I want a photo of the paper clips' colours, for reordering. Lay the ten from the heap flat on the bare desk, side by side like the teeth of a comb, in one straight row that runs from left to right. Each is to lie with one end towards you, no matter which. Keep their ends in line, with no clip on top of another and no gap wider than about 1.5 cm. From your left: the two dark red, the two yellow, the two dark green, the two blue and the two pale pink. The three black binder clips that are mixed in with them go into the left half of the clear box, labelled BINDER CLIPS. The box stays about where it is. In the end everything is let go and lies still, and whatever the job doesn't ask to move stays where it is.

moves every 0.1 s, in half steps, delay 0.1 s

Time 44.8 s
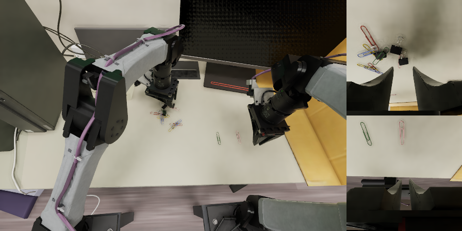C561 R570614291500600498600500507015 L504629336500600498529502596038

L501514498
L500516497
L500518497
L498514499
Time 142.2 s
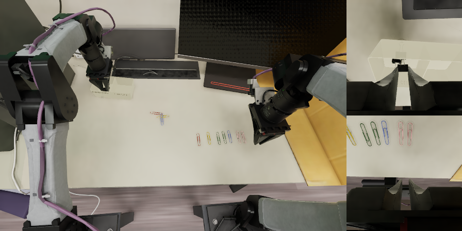C561 R571614292500600498600500507013 L436629351501600508600499500019

L500492503
L500490500
L500490500
L502490501
L502490501
L500490500
L500490500
L500490500
L502490501
L500490500
L502490501
L502490501
R477502509 L500490500502500501514
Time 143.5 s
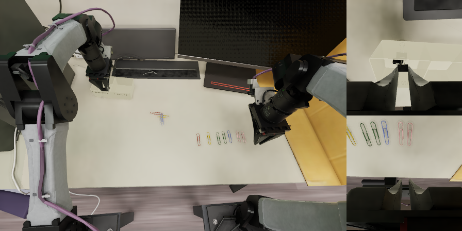C561 R571614292500600498600500507013 L436630351501600509600499500019

R453502518500500503500 L502490501502500501509
R431504525500500506511 L500476500502500501506
R420506532499504507511 L502460501
R418506538499506507506 L502448504
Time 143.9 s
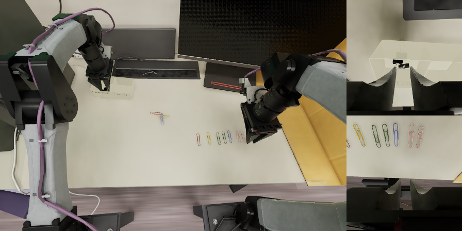C561 R562615293499600498599501510024 L436628350501600507600499500027

R417504542500508506500 L501436511510498501500
R414502542502508504500 L501434508511496502500
R410502544500508503500 L500428503514494502500
R433502535500510503500 L500430506514494502500
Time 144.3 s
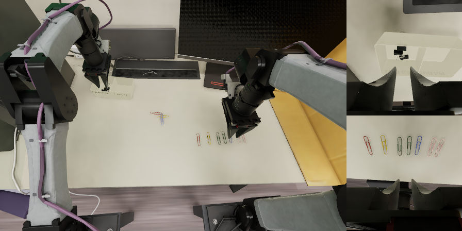C561 R549615298498600497599502511024 L436622351501600509600499500027

R435504533500510503500 L502414489513488503500
R428504535500510503500 L504408477512482505500
R412504541500506503500 L503402466510478503500
R433504532499506502500 L502422470507482504500
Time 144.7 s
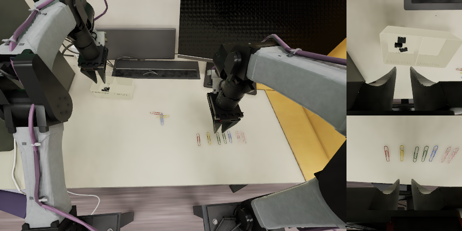C561 R538616303498600497599503510024 L437612349500599515600499505027

R434504531499508502500 L504436459509480505500
R427504533500508500500 L504448443509478508500
R413506536 L505442433512476508500
R435506523497506500500 L503442453512480508500
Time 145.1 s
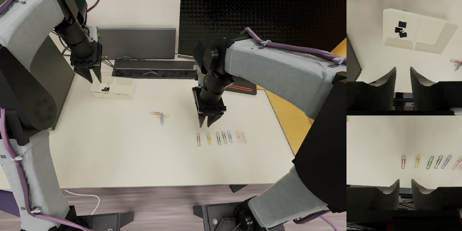C561 R527617308497600498599503510024 L437605341498599517599499514027

R438506523497506500500 L503444453515480507500
R430506527497506500500 L503452447515478507500
R415508532 L506452431513476509500
R435508521 L506454453512480508500
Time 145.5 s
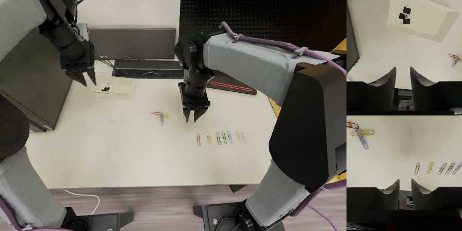C561 R516617313497600499599503510024 L437599332495597522597500523027

R438510520497506497500 L508454454513482509500
R430508524498506496500 L507460448512480508500
R419512530500504494500 L507460440512478508500
R439512519498504496500 L505462460513482506500
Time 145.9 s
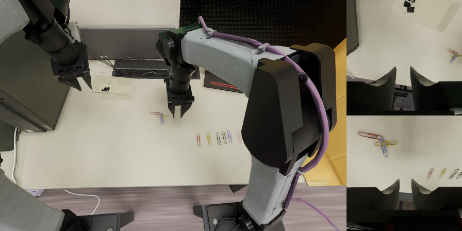C561 R504618317497600498600503509024 L438593323492596526595500531027

R454522516500504494500 L503464466512484508500
R464528517501506493500 L504472464509484508500
R464532517501504493500 L506474463509486508500
R470532511499502492500 L505472467509486508500
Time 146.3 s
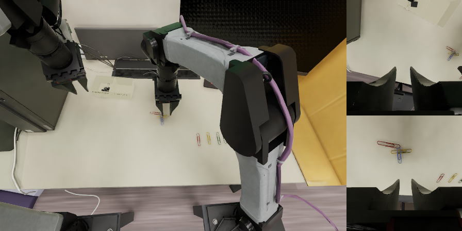C561 R498620319498600499600502508024 L439589318489595530593499536027

R479524509501502493500 L501478477508490507500
R489524507501502496500 L501484480506490505500
R496524505 L501488480503492505500
R496530505 L501486480503492505500
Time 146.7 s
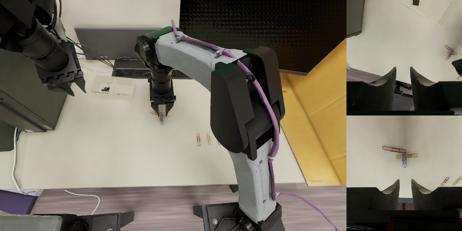C561 R495622320498600499600502508024 L439587316487594533592499540027

R500534500498502493500 L501484480505492507500
R503540497497502492500 L501486477505492507500
R504544495495502493500 L502486476503492505500
R504542493495502493500 L501486480503492505500
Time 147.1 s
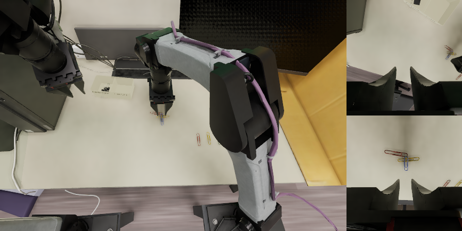C561 R495624321498600501600502508024 L439585314486593534591498542027

R504534493495502493500 L500490484502494507500
R504528493495502493500 L500494484500496506500
R502526494495500493500 L499496486499496504500
R502526494495500493500 L500496487499496504500
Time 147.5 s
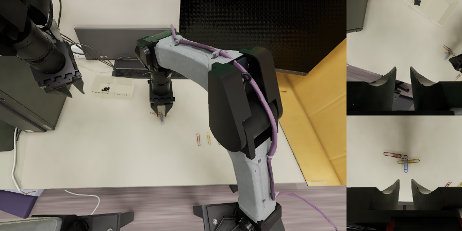C561 R495625321498600500600502507024 L440584313485592535590498543027

R502526494497500495500 L500494487500496506500
R502524494497500495500 L499494489
R504522495497500495500 L499494489
R502522494497500495500 L499494489
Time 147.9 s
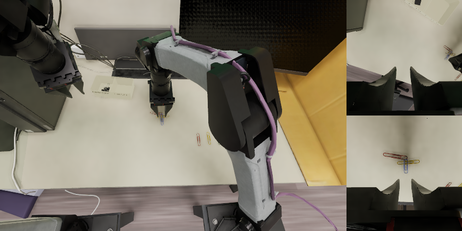C561 R495626321498600500600502507024 L440584313485593535590498543027

R502520494497500495500 L499494489
R502522494497500495500 L500494487
R502522494497500495500 L500494487
R502520494497500495500 L501494490
R502522494497500495500 L499498492
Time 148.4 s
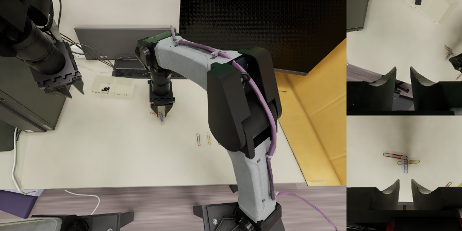C561 R495626321498600500600502507024 L440584313484592535590499544027

R502522494497500495500 L499498492
R502520494497500495500 L499498492
R502520494497500495500 L501498493
R504520495497500495500 L501498493
R502522494497500495500 L501498493
R502522494497500495500 L501498493
R502522494497500495500 L501498493
R502520494497500495500 L498498493
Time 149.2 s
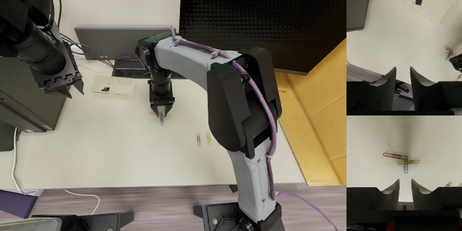C561 R495626321498600500600502507024 L440584312483592535590500544027

R502520494497500495500 L498498496
R502520494497500495500
R502520494497500495500
R504520495497500495500
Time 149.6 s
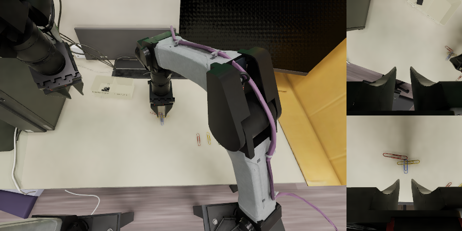C561 R495626320499600500600501508024 L440584312483592535590500544027

R504516495
R501508498
hold
hold
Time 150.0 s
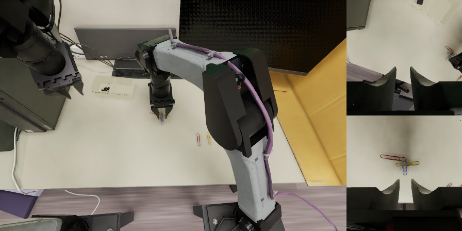C561 R495628320500600498600500508024 L440584312482592535590500544027

R498514499
R498526499
R501526496
R502526494
R503522497
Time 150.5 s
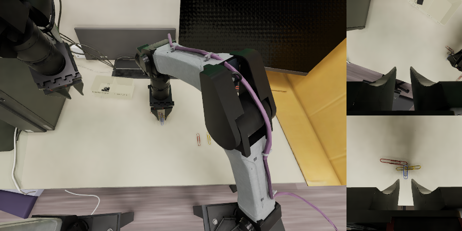C561 R495632320500600499600500508024 L440584312482592535590500544027

R501522498
R503522497
R503514497
R503514497
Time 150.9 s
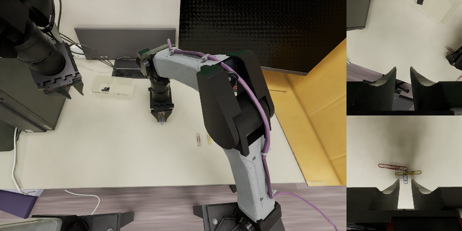C561 R495635319500600498600500508024 L440584312482592535590500544027

R500514500
R501518498
R501516498
R501516498
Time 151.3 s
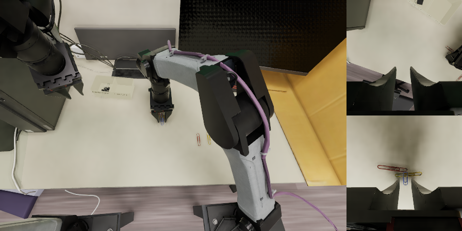C561 R495635320500600499600500508024 L440584312482592535590500544027

R501516498
R501516498
R501516498
R501516498
R501516498
R501516498
R501516498498500499482
R501516498498500499482
R501516496498500499491
R500516494
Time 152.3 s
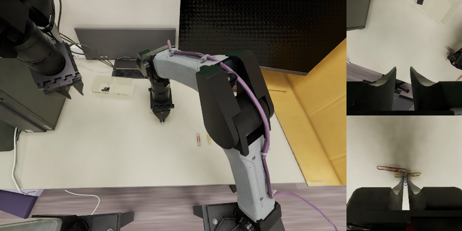C561 R495635320501600500600499508008 L440584312482592535590500544027

R500516494
R500516494
R496492499498502499500
R492470503501502496500
R500432503502500494500
R506398508507500495500
R535410509510500501500
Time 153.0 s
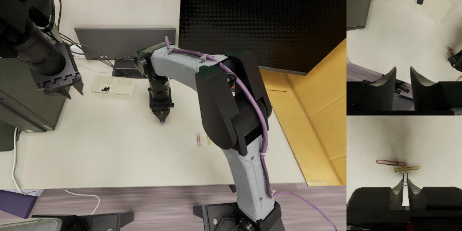C561 R496630318506600496600494508008 L440584312482592535590500544027

R557426507512502505500
R579436494510500503500
R566452503509500505500
R567464502509498505500
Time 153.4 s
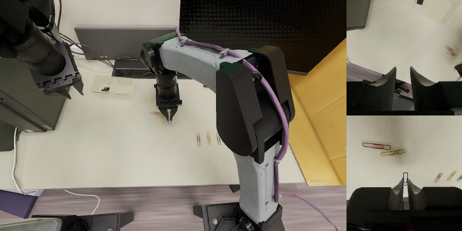C561 R505623316506600497600494506008 L440584312482592535590500544027

R572472496507496504500
R590472487506496502500
R568468498507496504500
R568470498507494504500
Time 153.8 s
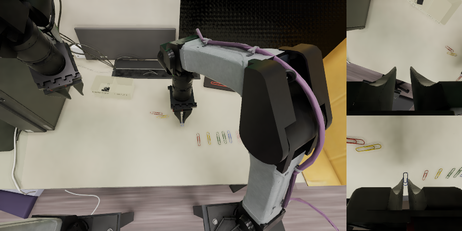C561 R516623313506600496600494505008 L440584312482592535590500544027

R572474493507494504500
R589474489507496504500
R566472496507496504500
R566474496507494504500
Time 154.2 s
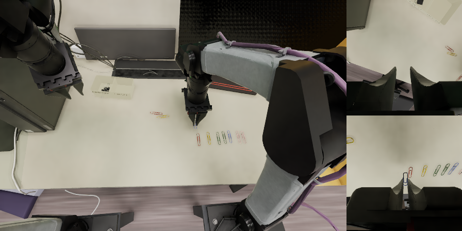C561 R528622311506600496600494505008 L440584312482592535590500544027

R573478491507494504500
R590478487506494502500
R565476495507494504500
R563478494507492504500
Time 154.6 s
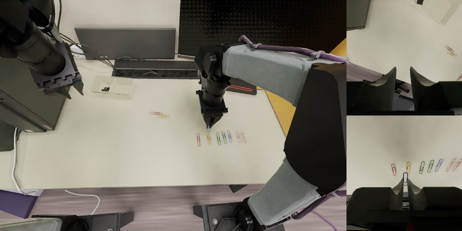C561 R539622308506600496600495504008 L440584312482592535590500544027

R572480490506492502500
R590480485506494502500
R566480493509494502500
R565486492507492504500
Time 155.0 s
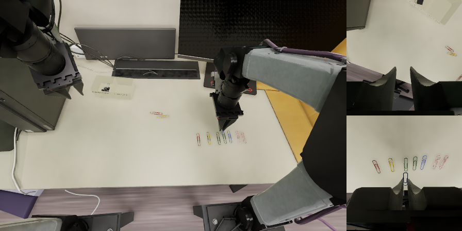C561 R550622305505600495600495504008 L440584312482592535590500544027

R570494489506492505500
R581500485505494507500
R555494492508494507500
R531506498508492507500
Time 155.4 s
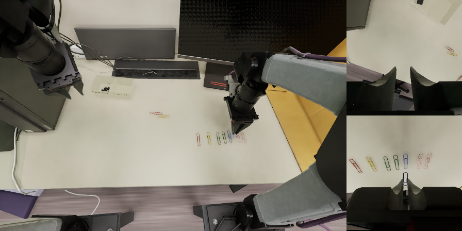C561 R561624303504600494600496504008 L440584312482592535590500544027

R517518502509492508500
R515524497506494508500
R512522495503496508500
R508514497502496507500
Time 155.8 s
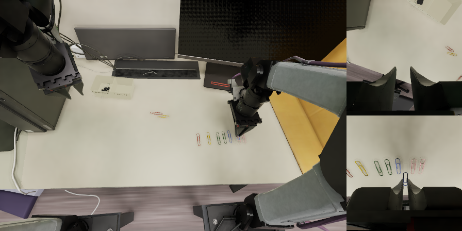C561 R563628303503600498600497506008 L440584312482592535590500544027

R504514498502496507500
R503516500500498506500
R503518497
R503516497
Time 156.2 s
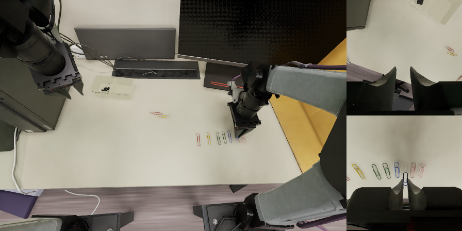C561 R563631303503600498600497507008 L440584312482592535590500544027

R503516497
R503516497
R503512497
R503506497
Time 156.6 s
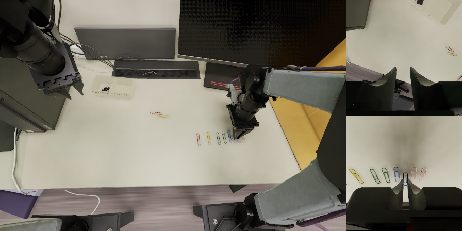C561 R563634303503600498600497507008 L440584312482592535590500544027

hold
hold
hold
hold
hold
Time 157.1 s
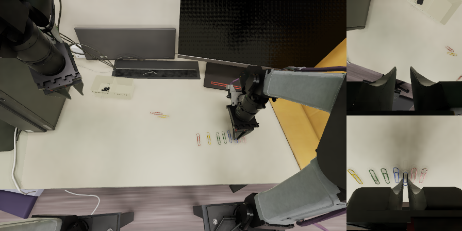C561 R564634303502600498600498506008 L440584312482592535590500544027

hold
hold
hold
hold
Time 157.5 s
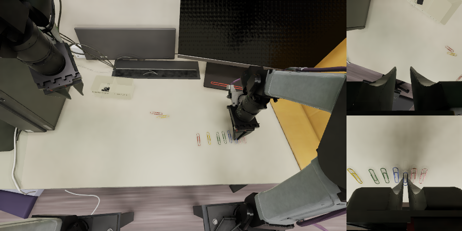C561 R564634303500600498600500507008 L440584312482592535590500544027

R502498501500500500504
hold
hold
hold
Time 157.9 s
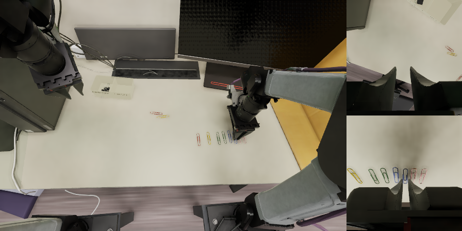C561 R564634303500600498600500507011 L440584312482592535590500544027

hold
hold
R501474508502500501500
R501450514502498504500
R488422524505482507517
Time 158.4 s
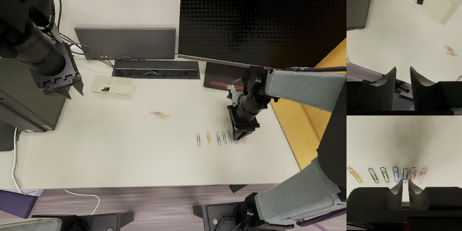C561 R564632301499600495600501507011 L440584312482592535590500544027

R474402533512466508517
R446420538513456506510
R423444544515452505500
R422468536510458503500
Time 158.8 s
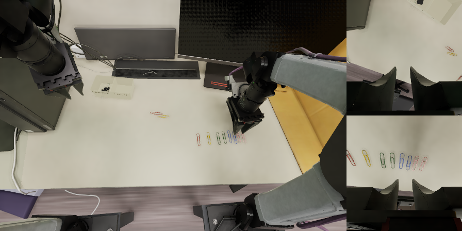C561 R558622306497600497597503525027 L440584312482592535590500544027

R421478527506462502500
R418486528502464501500
R423492526502466501500
R420496526502464501500
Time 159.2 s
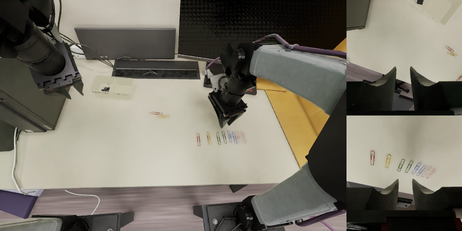C561 R546620310497600498590504544027 L440584312482592535590500544027

R417494526502464501500
R420492526502464501500
R418494525500464500500
R415494525501462498500
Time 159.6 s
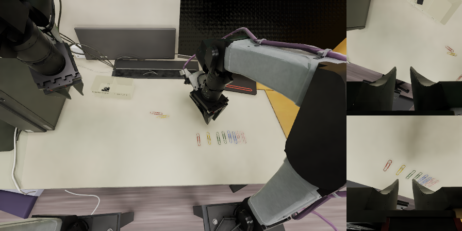C561 R534620313497600497580504559027 L440584312482592535590500544027

R420494523503464500500
R419494520503464500500
R417494523503462500500
R422494523503464500500
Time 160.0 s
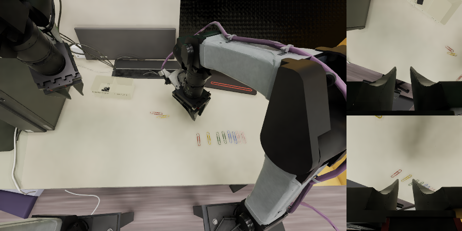C561 R521620317497600497568504573027 L440584312482592535590500544027

R418496522502462501500
R417496523500462500500
R420496523503464500500
R415498519502462501500
